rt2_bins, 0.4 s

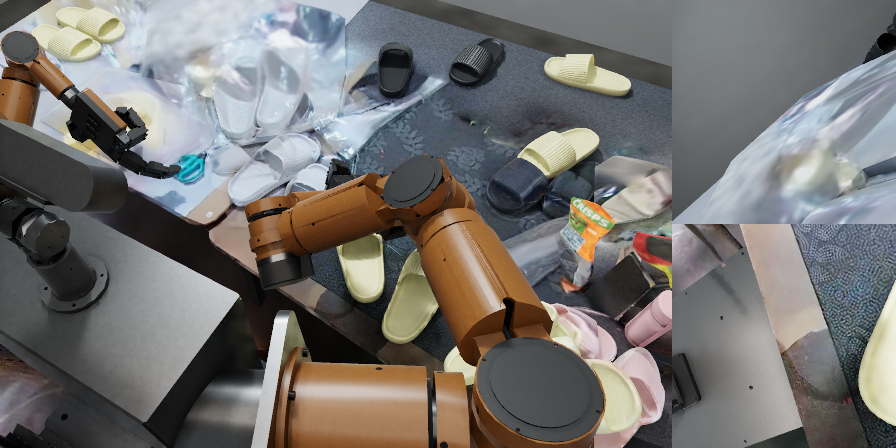R 412 -119 134, -18 28 -94, -31 90 32, 134, tips -96 -51 165, -169 -194 131, -144 -217 128, -37 -90 43, -19 -109 35. L 436 505 121, 94 0 -35, 0 -100 1, 151, tips -94 46 167, -183 208 115, -159 231 111, -37 91 42, -19 109 34. Camera -188 -390 1039, 52 28 -81, 48 -88 0

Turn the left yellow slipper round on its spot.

0 127 131 114 128 128 128 29 128 128 128 128 128 128 127 127 127 128 128 128 128 128 128 128 128 128 128 128 128 0 128 128 128 128 128 128 128 128 128 128 128 128 128 128 128
